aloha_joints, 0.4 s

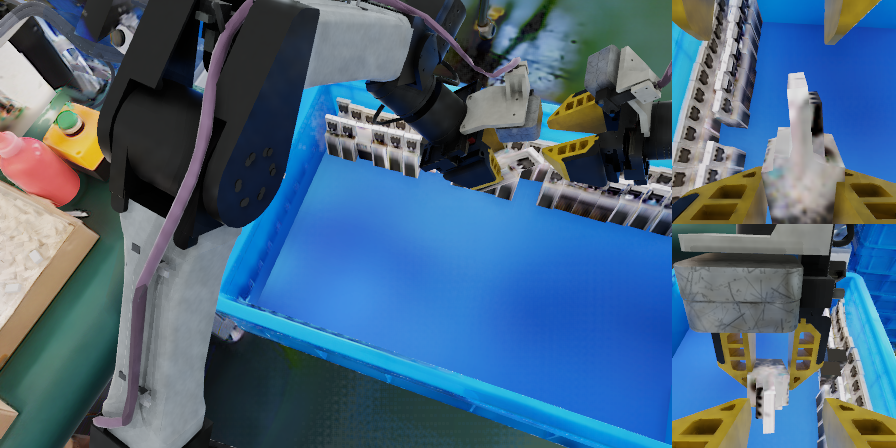R joints 3 131 88 -35 -66 -79, 433 -55 249, 3 92 -39, 100 -3 2, 36. L joints -15 133 92 -35 42 69, 423 1 196, -2 -69 -72, -100 -1 3, 28. Camera 56 14 745, 40 25 -88, 28 -95 -14
[-0.266, 2.325, 1.599, -0.618, 0.741, 1.199, 0.30, 0.052, 2.291, 1.533, -0.608, -1.157, -1.372, 0.38]

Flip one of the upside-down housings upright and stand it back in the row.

[-0.266, 2.318, 1.599, -0.616, 0.741, 1.197, 0.00, 0.056, 2.289, 1.510, -0.605, -1.167, -1.357, 0.39]
